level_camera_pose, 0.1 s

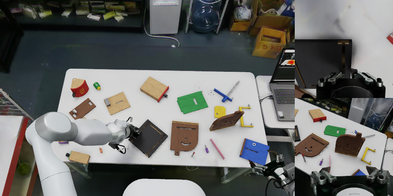R 453 1061 270, -16 72 68, 90 -17 40, 90. L -71 1322 485, 33 87 37, -75 0 66, 15. Camera 1338, -2 89 46, 100 2 0
R613765318484572568590483540090 L482831371533587537425500566015

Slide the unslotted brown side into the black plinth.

L482831371533587537425500566027
